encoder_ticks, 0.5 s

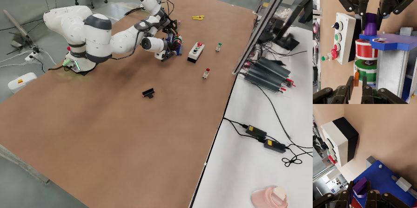R joints -35 79 70 -131 16 202 22, 507 -84 85, 27 83 -48, -63 -22 -74, 26. L joints -82 39 22 -95 37 121 -18, 452 6 143, 60 35 -72, -69 -24 -69, 19. Camera 859 -1163 863, -24 55 -80, 88 47 6
1654,2950,2848,560,2232,4350,2301,26,1114,2495,2294,970,2474,3425,1845,19

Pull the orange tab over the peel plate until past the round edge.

1654,2950,2848,560,2232,4350,2301,0,1111,2486,2301,946,2506,3453,1817,19
